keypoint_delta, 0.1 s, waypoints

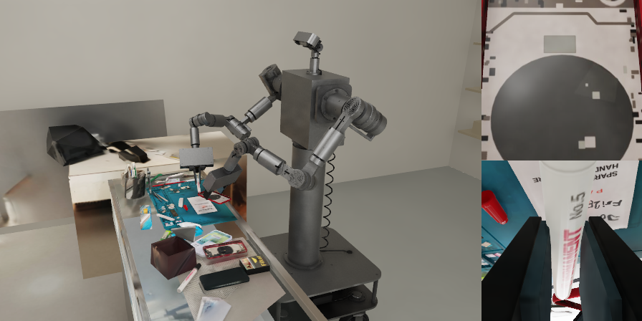R -192 758 1814, 10 80 -59, 99 -1 15, 10. L -116 758 1682, -40 83 40, 70 0 71, 70. Camera 856, 0 34 94, 100 0 0

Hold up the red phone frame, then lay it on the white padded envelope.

R513500511512500503492500501 L501500500488499492508499511
